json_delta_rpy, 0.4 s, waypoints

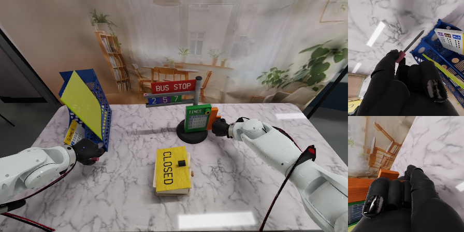R 624 -264 61, 59 -30 -75, -32 -94 12, 0, tips 26 -132 189, 23 -144 187, -3 -121 122, 12 -123 89, 27 -118 103. L 405 332 86, -6 -17 -98, 100 -3 -5, 13, tips -7 128 212, -16 148 196, -22 118 121, -8 119 114, 8 117 107. Camera 90 -12 704, 68 0 -73, 0 -100 0

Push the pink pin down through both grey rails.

{"right": {"position": {"x": -4.0, "y": 23.7, "z": -1.0}, "rotation": {"roll": 1.5, "pitch": 0.0, "yaw": 2.0}, "grip": 0.01, "thumb": {"thumb_x": 0.0, "thumb_y": 0.1, "thumb_z": 0.1}, "index": {"index_x": -0.1, "index_y": -0.4, "index_z": 0.3}}, "left": {"position": {"x": 27.8, "y": -29.7, "z": 51.1}, "rotation": {"roll": -11.7, "pitch": -1.1, "yaw": 1.3}, "grip": 0.00, "thumb": {"thumb_x": -0.6, "thumb_y": -0.8, "thumb_z": 0.5}, "index": {"index_x": -0.5, "index_y": 0.9, "index_z": 0.5}, "middle": {"middle_x": -0.1, "middle_y": 0.1, "middle_z": -0.1}}}
